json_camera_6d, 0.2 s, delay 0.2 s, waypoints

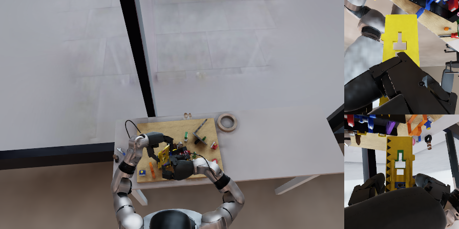R -17 208 999, -61 -27 75, -73 54 -41, 55, tips -14 43 129, -15 107 126, -47 34 57. L -31 173 996, 52 84 14, 73 -53 43, 59, tips 30 42 121, 33 111 127, 51 33 44. Camera 1173, -2 -49 -87
{"right": {"position": [-0.017, 0.208, 0.999], "rotation": [0.294, 0.799, 0.525, -0.735, 0.540, -0.410], "gripper": 0.055, "thumb": [-0.014, 0.043, 0.129], "index": [-0.015, 0.107, 0.126], "middle": [-0.047, 0.034, 0.057]}, "left": {"position": [-0.031, 0.173, 0.996], "rotation": [-0.434, 0.117, 0.893, 0.735, -0.528, 0.427], "gripper": 0.059, "thumb": [0.030, 0.042, 0.121], "index": [0.033, 0.111, 0.127], "middle": [0.051, 0.033, 0.044]}}

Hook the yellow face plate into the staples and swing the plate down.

{"right": {"position": [-0.024, 0.203, 1.012], "rotation": [0.289, 0.796, 0.532, -0.735, 0.540, -0.409], "gripper": 0.053, "thumb": [-0.014, 0.043, 0.129], "index": [-0.015, 0.106, 0.126], "middle": [-0.047, 0.034, 0.057]}, "left": {"position": [-0.031, 0.173, 0.996], "rotation": [-0.441, 0.107, 0.891, 0.733, -0.530, 0.426], "gripper": 0.015, "thumb": [0.030, 0.042, 0.121], "index": [0.033, 0.112, 0.127], "middle": [0.051, 0.033, 0.044]}}
